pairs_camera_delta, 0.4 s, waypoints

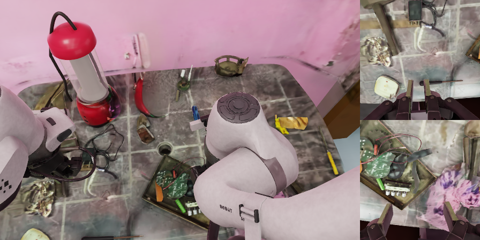R 100 151 739, 2 51 86, 93 -32 17, 84. L -284 140 676, 0 50 87, 100 -6 4, 22. Camera 850, 0 -51 -86

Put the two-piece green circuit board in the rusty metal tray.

R: position x=+21 y=+0 z=-9 rotation rx=-0.1 ry=-1.3 rz=-0.3 grip=-1 | L: position x=+0 y=+0 z=+0 grip=-1
